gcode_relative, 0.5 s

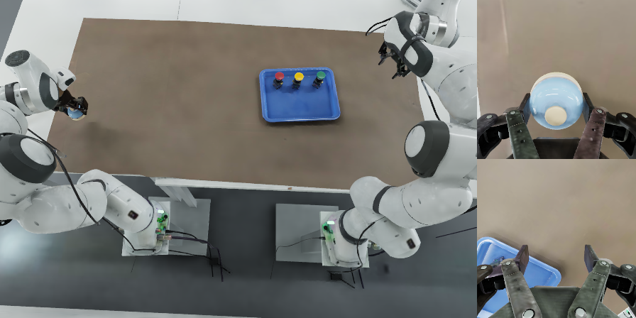R 558 -504 205, 0 0 -100, -80 -60 0, 71. L 369 699 82, 2 1 -100, 11 -99 -1, 63. Camera -152 28 1127, 33 1 -94, 6 -100 1

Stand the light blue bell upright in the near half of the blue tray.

T1 G91 G1 X0.0 Y0.0 Z0.0 A0.0 B0.0 C0.0 S71.5
T2 G91 G1 X19.1 Y-133.6 Z22.2 A-0.2 B-0.3 C0.0 S23.8
